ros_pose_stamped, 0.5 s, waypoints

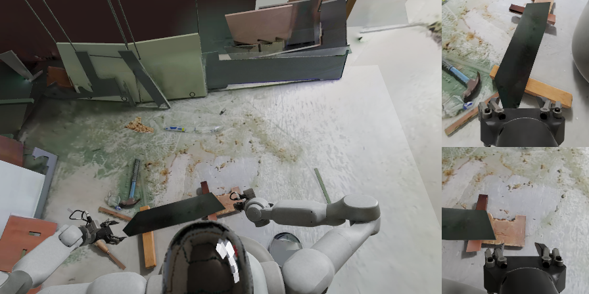R 358 -141 206, 36 10 -93, 29 -96 0, 66. L 263 440 187, 21 -36 -91, -85 -52 1, 77. Camera 35 -21 1541, 42 -2 -91, -6 -100 -1
right_pose: {position: {x: 0.3581, y: -0.1405, z: 0.2065}, orientation: {x: -0.972, y: -0.143, z: -0.187, w: 0.025}}
right_gripper: {position: 0.0664}
left_pose: {position: {x: 0.2634, y: 0.4403, z: 0.1870}, orientation: {x: 0.851, y: -0.478, z: 0.186, w: 0.108}}
left_gripper: {position: 0.0773}

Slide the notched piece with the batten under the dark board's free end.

finished: true
